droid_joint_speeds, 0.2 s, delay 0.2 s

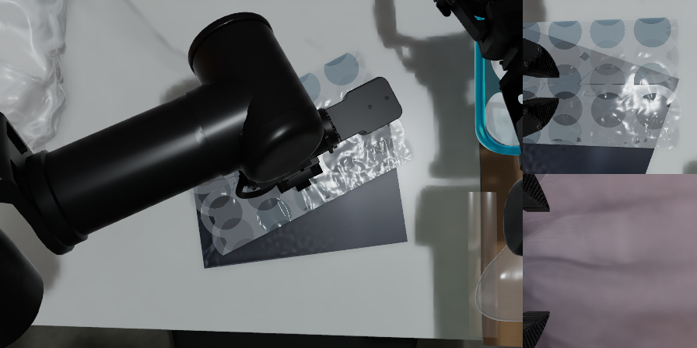R joints 0 -9 4 -90 -10 10 5, 583 -217 201, 95 16 -28, 16 -99 -3, 105. L joints -51 10 -79 -76 69 81 21, 325 7 58, 0 0 -100, -88 -47 0, 23. Camera 298 -2 856, 0 6 -100, 1 -100 -6

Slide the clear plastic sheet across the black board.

[0.00, 0.00, 0.00, 0.00, 0.00, 0.00, 0.00, 0.00, -0.11, -0.04, -0.26, 0.13, 0.10, -0.20, -0.05, 0.79]
